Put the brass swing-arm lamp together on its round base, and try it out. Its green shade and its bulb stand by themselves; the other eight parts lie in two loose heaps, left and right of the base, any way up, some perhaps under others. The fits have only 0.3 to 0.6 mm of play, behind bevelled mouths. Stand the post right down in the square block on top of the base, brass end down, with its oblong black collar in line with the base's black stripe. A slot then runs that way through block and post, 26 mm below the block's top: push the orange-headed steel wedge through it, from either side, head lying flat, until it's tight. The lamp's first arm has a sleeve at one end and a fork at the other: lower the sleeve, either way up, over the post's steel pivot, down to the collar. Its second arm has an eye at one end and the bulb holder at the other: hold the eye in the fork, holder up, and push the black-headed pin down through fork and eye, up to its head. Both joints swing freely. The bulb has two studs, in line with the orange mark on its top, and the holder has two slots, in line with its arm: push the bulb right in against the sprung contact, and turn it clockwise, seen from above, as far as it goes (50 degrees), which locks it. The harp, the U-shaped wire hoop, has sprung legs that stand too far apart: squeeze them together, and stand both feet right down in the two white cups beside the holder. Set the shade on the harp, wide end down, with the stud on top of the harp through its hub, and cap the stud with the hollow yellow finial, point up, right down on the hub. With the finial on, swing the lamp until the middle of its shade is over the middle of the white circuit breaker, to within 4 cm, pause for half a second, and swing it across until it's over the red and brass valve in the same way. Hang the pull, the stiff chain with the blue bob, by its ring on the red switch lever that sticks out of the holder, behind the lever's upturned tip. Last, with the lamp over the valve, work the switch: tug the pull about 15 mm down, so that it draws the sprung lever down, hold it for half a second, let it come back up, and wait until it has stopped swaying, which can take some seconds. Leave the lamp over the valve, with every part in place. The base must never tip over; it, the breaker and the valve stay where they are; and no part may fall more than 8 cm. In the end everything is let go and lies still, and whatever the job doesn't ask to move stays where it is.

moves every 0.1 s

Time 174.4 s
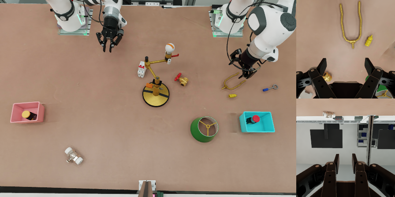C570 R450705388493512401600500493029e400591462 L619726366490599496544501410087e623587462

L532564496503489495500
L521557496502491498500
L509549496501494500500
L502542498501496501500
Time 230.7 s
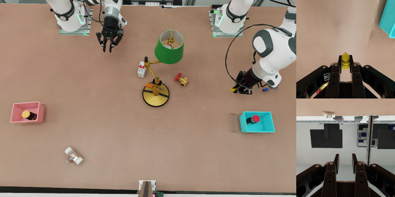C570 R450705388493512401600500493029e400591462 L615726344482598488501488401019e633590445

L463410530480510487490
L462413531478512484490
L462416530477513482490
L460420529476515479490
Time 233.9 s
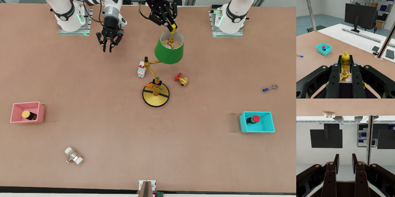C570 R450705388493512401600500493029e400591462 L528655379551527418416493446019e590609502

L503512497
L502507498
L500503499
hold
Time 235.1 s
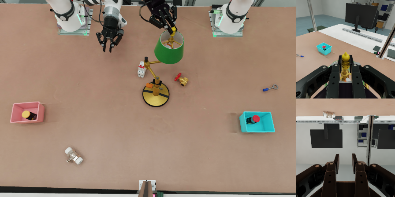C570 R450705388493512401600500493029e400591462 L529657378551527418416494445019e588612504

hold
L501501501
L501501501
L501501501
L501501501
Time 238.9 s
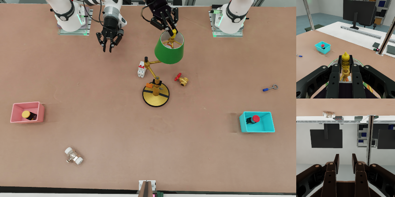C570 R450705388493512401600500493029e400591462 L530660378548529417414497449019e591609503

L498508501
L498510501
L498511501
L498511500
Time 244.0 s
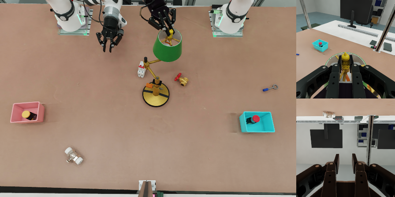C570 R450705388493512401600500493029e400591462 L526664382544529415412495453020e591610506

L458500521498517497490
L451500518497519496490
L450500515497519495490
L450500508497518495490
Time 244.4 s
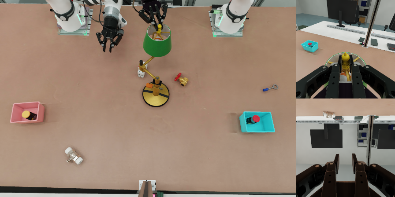C570 R450705388493512401600500493029e400591462 L513664389529528409405495468020e593611509

L451500503498517495490
L455500498498515495490
L459500494498513495490e487507494
L465500491498510496490e486506493
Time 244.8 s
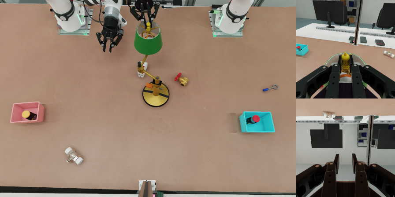C570 R450705388493512401600500493029e400591462 L502664391517526405402498481020e591613510

L469500489498509496490
L473500489498508497490
L476500489498507497490
L482500491499505497490
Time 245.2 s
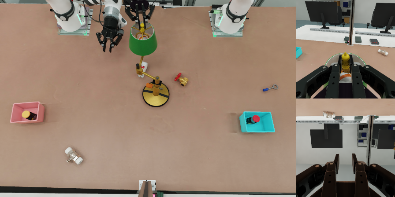C570 R450705388493512401600500493029e400591462 L496664390512526404401499487020e589614510

L487500492499504497490
L491500493499503498490
L493500494499503498490
L495500494499502498514
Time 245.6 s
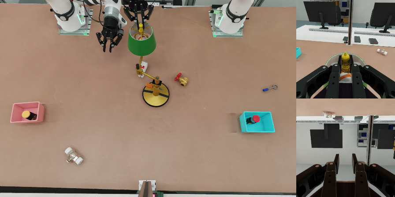C570 R450705388493512401600500493029e400591462 L494664389511526404401500488020e588615509

L496500494499502498509
L497500495499502499509
L497499495
L498499496
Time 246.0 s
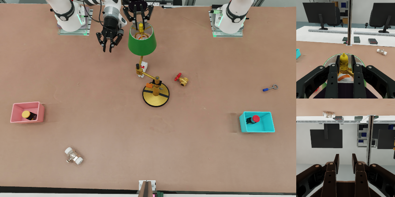C570 R450705388493512401600500493029e400591462 L494665389511525404401500489028e588615509

L498499496
L498499496
L499500497
L499501498
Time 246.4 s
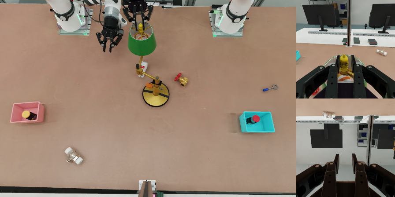C570 R450705388493512401600500493029e400591462 L494664388510523403400502490028e588615508

hold
hold
hold
hold
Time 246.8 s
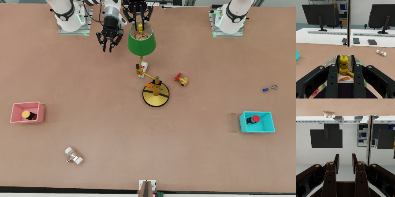C570 R450705388493512401600500493029e400591462 L493664388510524403400501490028e588614508

hold
hold
hold
hold
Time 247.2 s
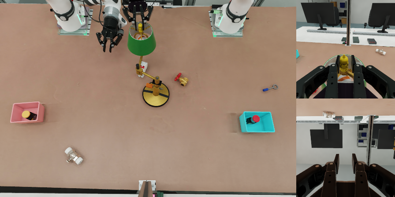C570 R450705388493512401600500493029e400591462 L493664388509525404400500491028e588613507

hold
hold
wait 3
L501499499499499499471
L502498499498499499471
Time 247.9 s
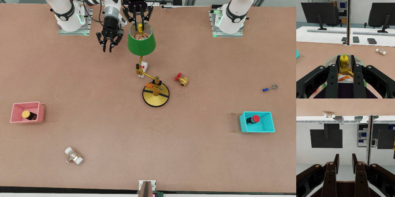C570 R450705388493512401600500493029e400591462 L493664388509525404400501490024e588613507

L507498500498500499472
L511498501498500500480
L521498503498500500480
L531498505499500501480
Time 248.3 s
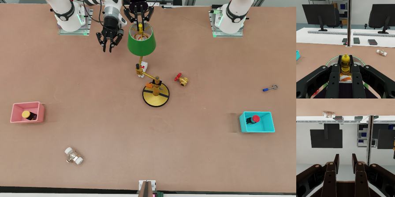C570 R450705388493512401600500493029e400591462 L495664388510523403401501490020e589613508

L543499507
L551499507
L555501506
L557505504503501501490
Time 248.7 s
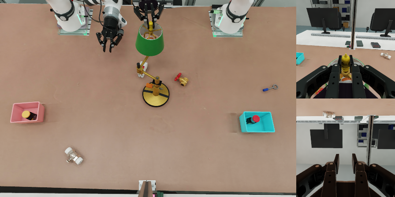C570 R450705388493512401600500493029e400591462 L507662388511520403401500489020e597611513

L557508501504501502490
L557510498504501502490
L556510494504501502490
L555510491504501501490
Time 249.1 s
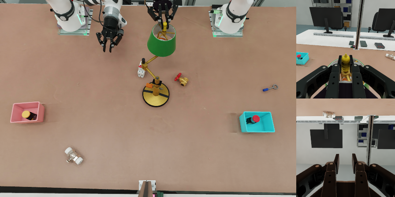C570 R450705388493512401600500493029e400591462 L522661387511521403401499489020e607607516

L553510487504501501490
L551509484504502501490e525500513
L549507480503502502490e518503512
L548505477
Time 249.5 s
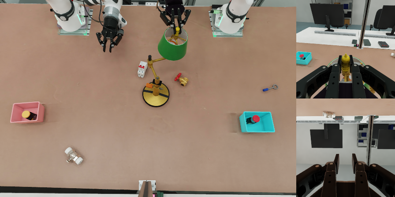C570 R450705388493512401600500493029e400591462 L535663380509524403401498490020e613605517

L546505476
L543504475
L536504477
L531504477500500501490
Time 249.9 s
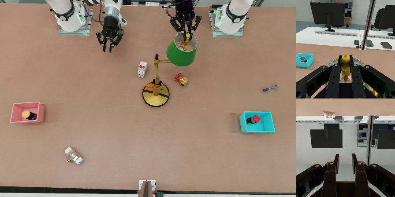C570 R450705388493512401600500493029e400591462 L545663372508525403400498491020e613606517

L527504479
L524504482
L521504485
L518504488
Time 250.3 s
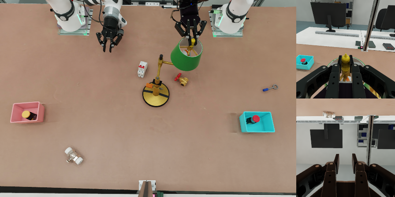C570 R450705388493512401600500493029e400591462 L549663366509525404400497490020e610606516

L515504493
L513504497
L511504500
L510504501
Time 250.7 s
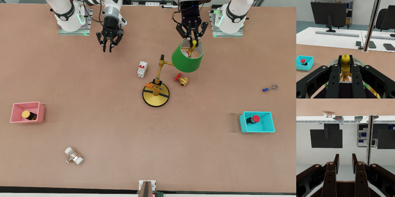C570 R450705388493512401600500493029e400591462 L550663365509525404401497490020e609606516

L509504503501500500514
L507503505501500500509
L506503505501500500509
L504502505
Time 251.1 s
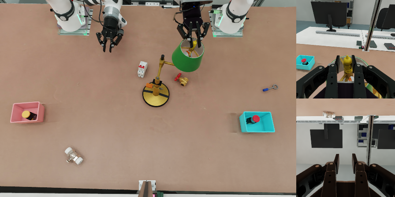C570 R450705388493512401600500493029e400591462 L551664365509525404401498490029e608607516

L501499505
L501498505
L501498505
L501498504
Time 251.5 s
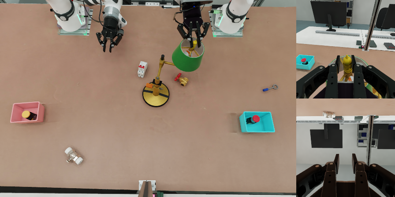C570 R450705388493512401600500493029e400591462 L552664365508526404400497491029e609607516

L501498503
L500498502
L500498501
hold
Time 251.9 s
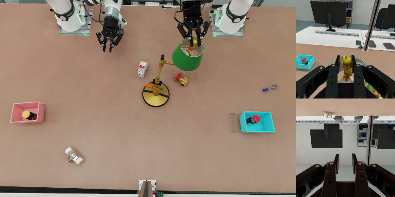C570 R450705388493512401600500493029e400591462 L552664366508525404400497491029e610607517

hold
hold
hold
hold
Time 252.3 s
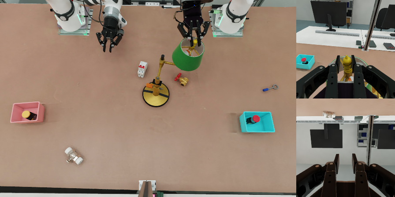C570 R450705388493512401600500493029e400591462 L552664366508526404400497491029e610607517

hold
hold
hold
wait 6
L499498507
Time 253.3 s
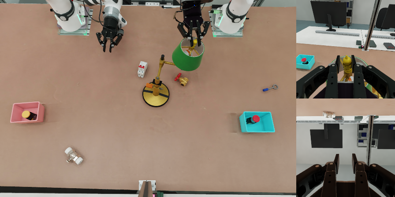C570 R450705388493512401600500493029e400591462 L552664366508526404400497491029e610607518

L498496514
L501490527501500498500
L504484537502501497500
L520477538508503493500
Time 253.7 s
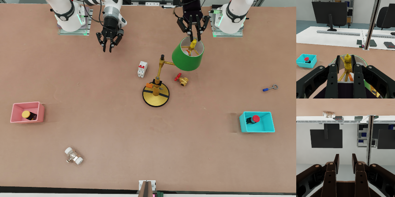C570 R450705388493512401600500493029e400591462 L552660372509527404400500490029e618606520

L535472534513505490500
L552472523518508487505
L562477515522510485505
L571484507524512484505
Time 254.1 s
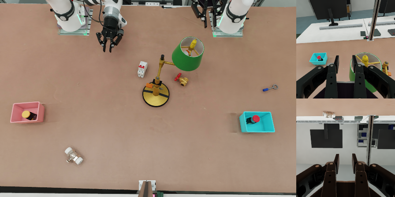C570 R450705388493512401600500493029e400591462 L567649378508542410401514498034e644605520

L576488502524513483500
L581493498524515482500
L583496495523516482500
L584502491523518483500
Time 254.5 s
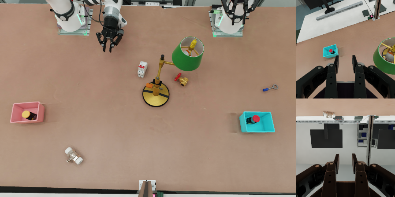C570 R450705388493512401600500493029e400591462 L592645376504563423406529519034e668609517

L584506489524519484500
L582513486524519485500
L581516483524520485500
L578522480523520486500
